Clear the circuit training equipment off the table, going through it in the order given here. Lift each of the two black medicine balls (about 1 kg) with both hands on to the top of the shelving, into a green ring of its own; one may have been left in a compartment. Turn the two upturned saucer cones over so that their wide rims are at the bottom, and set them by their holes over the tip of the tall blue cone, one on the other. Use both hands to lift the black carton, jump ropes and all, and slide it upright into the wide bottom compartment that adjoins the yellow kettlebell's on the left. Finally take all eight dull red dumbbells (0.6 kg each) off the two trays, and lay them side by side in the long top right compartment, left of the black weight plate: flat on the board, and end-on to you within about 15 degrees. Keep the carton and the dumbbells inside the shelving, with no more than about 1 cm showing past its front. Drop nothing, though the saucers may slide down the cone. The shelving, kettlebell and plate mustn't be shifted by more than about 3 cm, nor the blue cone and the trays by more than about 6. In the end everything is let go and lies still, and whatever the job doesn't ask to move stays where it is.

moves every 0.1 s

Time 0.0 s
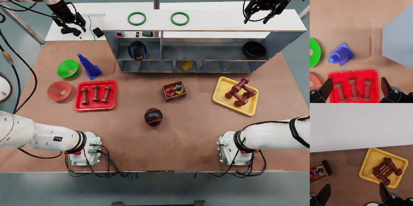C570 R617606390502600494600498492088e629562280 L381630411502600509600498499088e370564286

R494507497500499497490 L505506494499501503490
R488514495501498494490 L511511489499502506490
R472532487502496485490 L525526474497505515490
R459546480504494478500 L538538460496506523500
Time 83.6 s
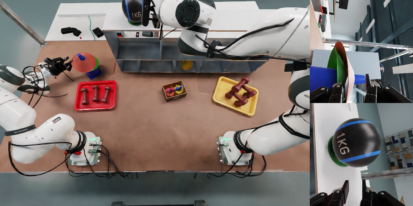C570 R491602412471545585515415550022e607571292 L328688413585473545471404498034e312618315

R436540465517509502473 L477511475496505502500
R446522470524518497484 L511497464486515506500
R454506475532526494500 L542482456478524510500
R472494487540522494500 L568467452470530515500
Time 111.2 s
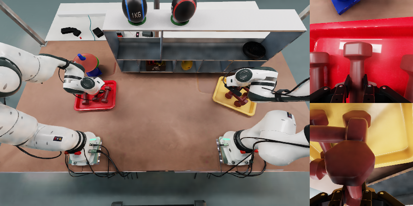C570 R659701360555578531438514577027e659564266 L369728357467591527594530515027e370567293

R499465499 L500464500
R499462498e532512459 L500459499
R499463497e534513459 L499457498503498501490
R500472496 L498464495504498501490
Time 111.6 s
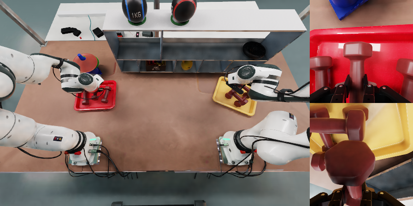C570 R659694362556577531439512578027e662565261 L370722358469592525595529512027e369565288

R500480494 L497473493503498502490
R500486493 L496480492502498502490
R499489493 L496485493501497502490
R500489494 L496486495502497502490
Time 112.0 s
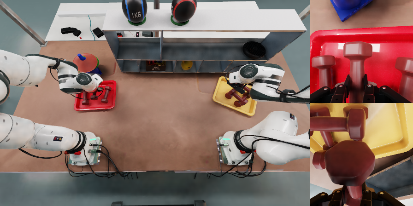C570 R659692361555578532439511578027e664566258 L370720358469592526595528512027e369563284

R500489495 L496486496502497502490
R500489496 L498485497502498502490
R499491498 L500486499
R498494499 L501488501
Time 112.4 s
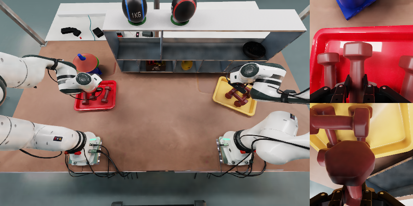C570 R660690360555578530438514577027e666567255 L368718356467591525594530515027e369562281

R498497500 L502492502
L501497502
L501501502
L501504501
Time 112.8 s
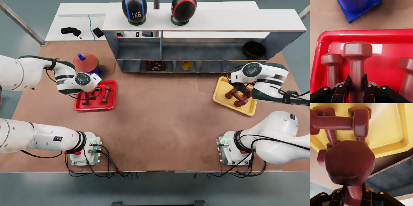C570 R659689360554578531438512577027e668568253 L369715356467590527594530515027e368562277

R500502501 L501504501
R500501501 L501504501
R500501501 L501504502
R501501502 L501504502
R501501502 L500504502
R501501502 L500504502
R495493501498500501490 L509501502500499500490
R489486500497500503490 L518498502500498500490
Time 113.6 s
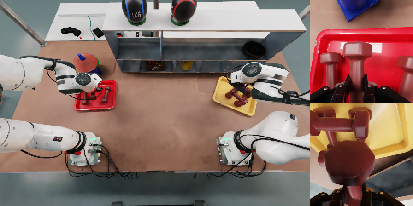C570 R658689359553579530438513577027e669569253 L370716356467591526594530516027e369562278

R475463498493498509490 L542490503500495500490
R464442497491495515490 L563482504501493500490
R462424487490488522490 L580475505501492501490
R466415476491482528490 L587471506502491501490
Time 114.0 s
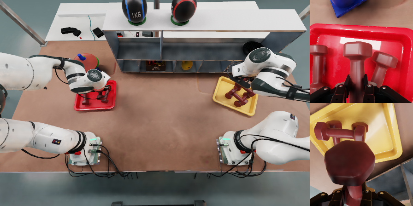C570 R648676357543588521433516572027e673573246 L388712354465591521593529524027e373562277

R490418461495474530490 L588473506503490501490
R510424451500468531490e571626393 L587478507503489501490
R536439460509463524490 L586493508502487501490
R550452473518461518490 L587508508501486501490
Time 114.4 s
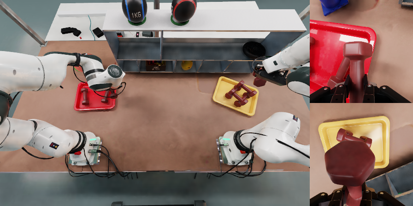C570 R653654346515596524412502547027e689597222 L415705353463591520590529532027e380563278

R546475508524462508490 L589520509501485501490
R536493540528465499490e511579466 L590527510500484501490
R510509572527471493490e516527506 L581534510500485501490
R490516590523477489490 L571537511500486501490
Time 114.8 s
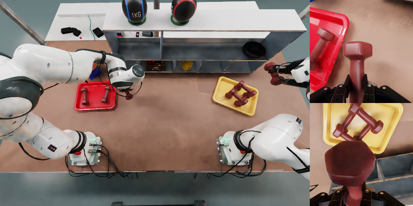C570 R668652354503587549401495515027e694622209 L440711352461591515586529541027e392570291

R474520596517485486490 L546540512501489501490
R466522599513490485490 L526541511501492501490
R465522601511495487490 L509534511502494501490
R469520602510497488490 L500526513503496501490
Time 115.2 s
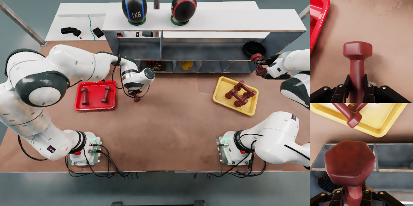C570 R660661379507580560400506504027e702614229 L450724351460591510583532546027e401580302

R479517598508499491490e498437609 L498516515504497501490
R488515593507499493490e491450600 L499510516505498500490
R497513588506500495490 L500505515506499500490
R503512585506501497490 L500503514506499500490
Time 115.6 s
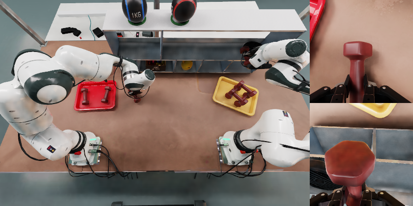C570 R655670403511578561401512503027e703603259 L450727352460591509583532546027e403582304

R504511579505501498490 L500502513506499500536
R503509575506500499490 L499501513505498500536
R501506566506500500490 L499501513505498500536
R500504558506500500490e489504546 L499501512505498500528
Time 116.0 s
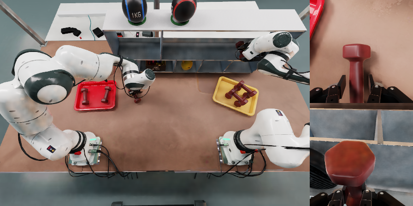C570 R657677422512578561401513503027e702604278 L451727353460591510583531547051e403582304

R500503544506500500490e491503533 L496503510505499501517
R500503534506500500490 L496504507504499501505
R501501523506500500490 L497505503
R501500516506500500490 L498505500
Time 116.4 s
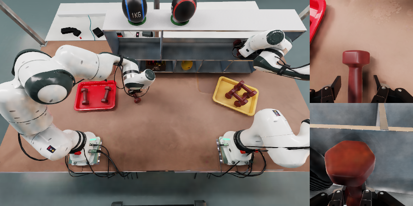C570 R657681429513578561401514503027e700606286 L450727355459590513582530549062e403582304

R500497512506500501490 L499505499
R499494511506499501490 L500504498
R499494510506499501514 L501502499
R499494510506499501513
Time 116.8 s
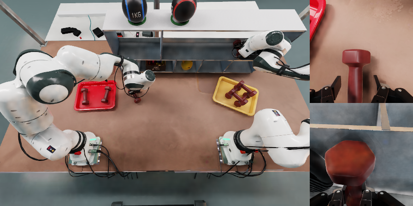C570 R657681430513578561401514503029e700606286 L450728355459590513582530549062e403583305

R499494510506500501513
R499494509505500501508
R498497507504500501500
R497500504
